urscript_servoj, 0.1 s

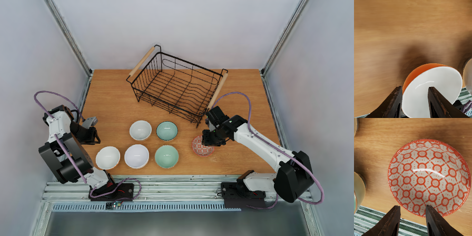R joints 34 73 53 -54 -11 32, 195 -135 115, 10 31 -94, 8 -95 -31, 27. L joints 34 87 63 -75 15 35, 206 387 108, 1 -31 -95, -1 -95 31, 28. Camera -162 6 962, 50 -1 -86, -1 -100 0
servoj([0.5968, 1.2686, 0.9180, -0.9484, -0.1974, 0.5500]) # right
rq_move(181) # right
servoj([0.5870, 1.5227, 1.0941, -1.3065, 0.2698, 0.6052]) # left
rq_move(178) # left

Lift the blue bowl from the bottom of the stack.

servoj([0.4341, 1.2767, 0.9000, -1.0370, -0.2638, 0.3983]) # right
rq_move(178) # right
